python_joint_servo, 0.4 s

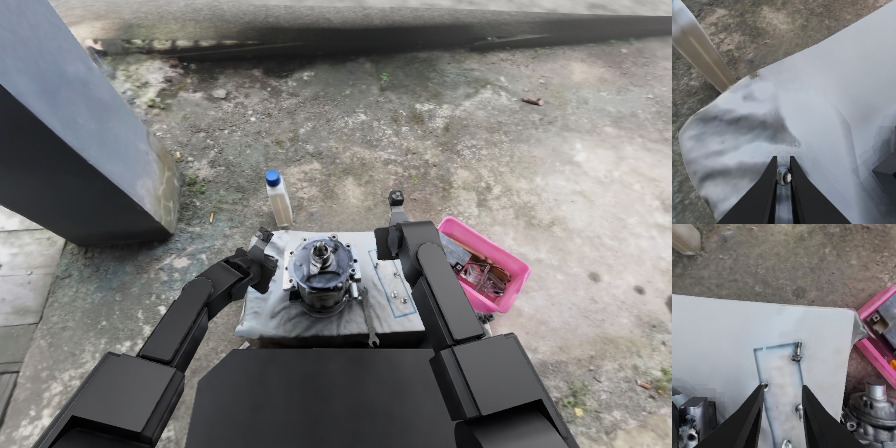R joints -6 -3 13 -78 -1 -7 63, 517 -105 308, 35 7 -93, 11 -99 -4, 29. L joints 2 -15 -14 67 6 -23 -22, 501 175 252, 56 -35 -75, -54 -84 0, 9. Torso joints 240. Base. Camera 217 25 934, 50 -1 -87, 0 -100 1
right.servo_j([-0.100, -0.048, 0.221, -1.366, -0.026, -0.117, 1.103])
right.gripper.move(0.029)
left.servo_j([0.039, -0.264, -0.253, 1.170, 0.104, -0.394, -0.391])
left.gripper.move(0.009)
torso.move(0.240)
base.move(0.000, 0.000, 0.000)

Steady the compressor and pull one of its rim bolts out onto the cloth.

right.servo_j([-0.196, -0.110, 0.204, -1.191, -0.003, -0.376, 1.154])
left.servo_j([0.039, -0.264, -0.254, 1.169, 0.104, -0.394, -0.391])
left.gripper.move(0.030)
